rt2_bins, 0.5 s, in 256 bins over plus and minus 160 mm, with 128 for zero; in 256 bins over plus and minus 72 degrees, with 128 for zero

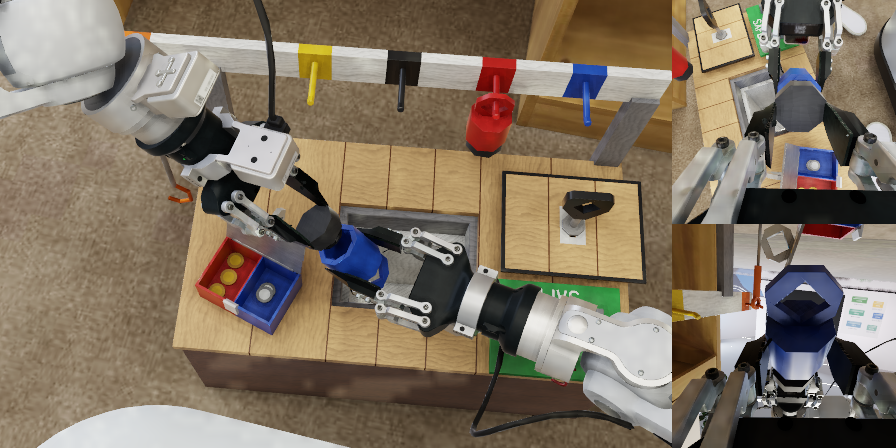R 393 54 390, 21 97 -14, -98 19 -9, 44. L 397 88 438, -4 -63 -78, -98 19 -10, 40. Camera 90 -6 1184, 38 9 -92, 22 -97 0

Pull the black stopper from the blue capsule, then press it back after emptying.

0 128 128 128 128 128 128 255 127 125 123 128 128 128 255
